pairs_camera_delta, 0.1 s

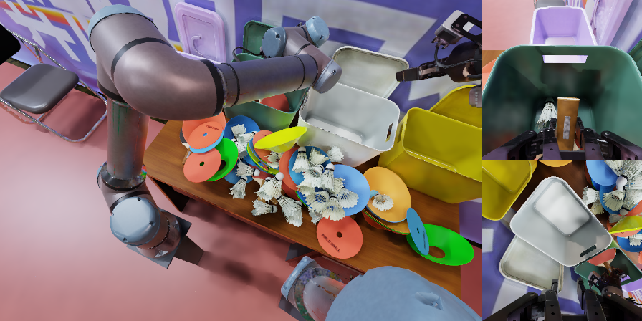R 414 -215 555, -22 -18 96, -94 28 -17, 29. L 68 -300 886, -48 21 86, 43 -80 43, 31. Camera 804, 1 -47 -88

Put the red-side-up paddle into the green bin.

R: position x=+0 y=+0 z=+0 grip=-1 | L: position x=+0 y=+12 z=+21 rotation rx=-0.1 ry=-0.1 rz=+0.5 grip=-31
